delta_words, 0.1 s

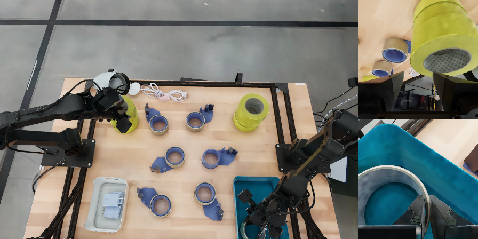R 253 990 32, -50 77 -39, -62 0 79, 5. L -220 875 432, 44 82 37, -65 0 76, 49. Camera 1040, 0 91 42, 100 0 0

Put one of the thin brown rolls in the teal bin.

R down 2 tipaway 0 close 5 L right 0 close 1
